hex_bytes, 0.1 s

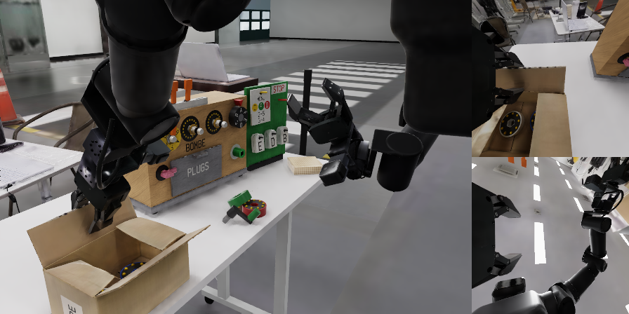R 146 141 807, -61 -78 -13, 71 -46 -53, 79. L -279 353 658, -47 83 31, 69 56 -45, 45. Camera 500, 0 33 94, 100 0 0

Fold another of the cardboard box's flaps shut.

8008008008008008003F87FE80D7D58008008008C3
